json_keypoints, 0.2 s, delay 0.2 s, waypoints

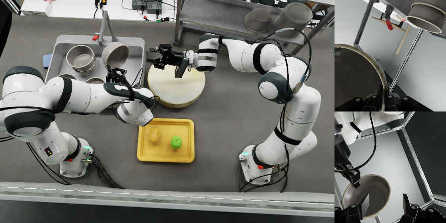R 419 103 380, -16 92 36, 37 -28 89, 60. L 374 315 324, 77 63 9, -54 72 -43, 8. Camera -190 7 1220, 35 0 -94, 4 -100 1
{"right": {"points": [438.3, -7.6, 336.8, 404.3, 114.1, 344.1, 433.8, 91.6, 415.3]}, "left": {"points": [281.5, 239.3, 312.5, 366.6, 324.9, 317.7, 381.5, 304.9, 329.6]}}

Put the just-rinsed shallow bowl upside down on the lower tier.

{"right": {"points": [438.9, 36.6, 353.9, 404.6, 158.3, 360.1, 433.6, 136.2, 431.8]}, "left": {"points": [286.4, 236.4, 302.3, 378.1, 311.7, 322.6, 387.4, 295.6, 330.4]}}
